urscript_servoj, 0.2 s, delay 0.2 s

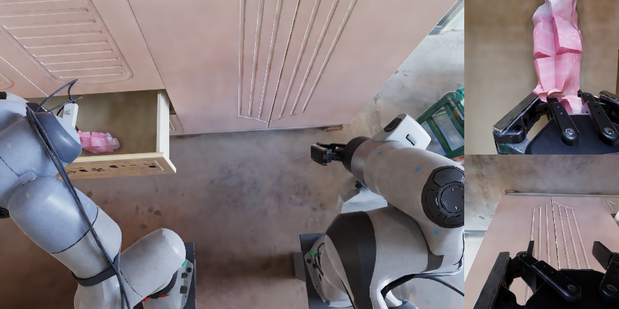R joints 6 -87 11 -164 7 108 8, 247 -202 805, 50 1 -86, -1 100 0, 88. L joints 34 38 4 -111 -17 140 -38, 469 611 367, -2 -20 -98, -100 3 1, 30. Camera 31 47 1445, 31 -1 -95, -7 -100 -1
servoj([0.0967, -1.5169, 0.1991, -2.8578, 0.1299, 1.8776, 0.1459]) # right
rq_move(1) # right
servoj([0.5906, 0.6641, 0.0702, -1.9352, -0.2883, 2.4468, -0.6590]) # left
rq_move(168) # left

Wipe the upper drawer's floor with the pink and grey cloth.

servoj([0.4549, 0.5210, 0.0761, -2.1753, -0.3271, 2.5958, -0.7701]) # left
rq_move(254) # left
